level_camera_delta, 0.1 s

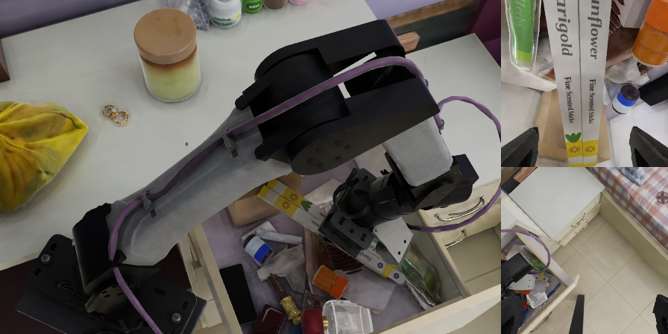R 415 401 255, 19 88 44, 91 1 -41, 90. L 137 819 347, -32 93 18, -51 -1 -86, 63. Camera 716, 1 88 47, 100 -1 0

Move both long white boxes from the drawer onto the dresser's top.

R500500500 L496525506501500499499
